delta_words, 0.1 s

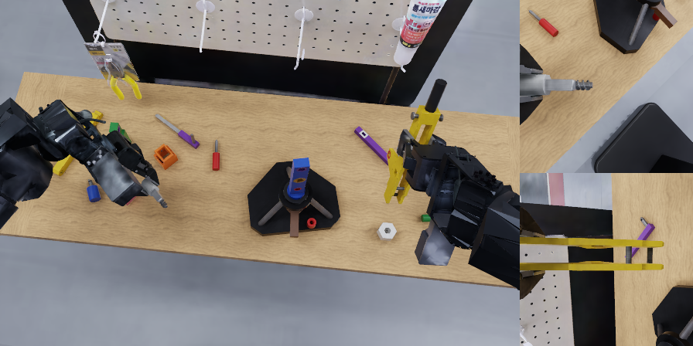R 251 768 353, -8 64 76, -99 -13 0, 29. L -209 902 329, 39 92 -9, -71 24 -66, 20. Camera 1164, 0 93 36, 100 0 0

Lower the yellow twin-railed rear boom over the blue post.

R left 14 up 10 near 2 tipnear 2 cw 8 tipleft 5 close 29 L right 0 tipaway 0 close 20
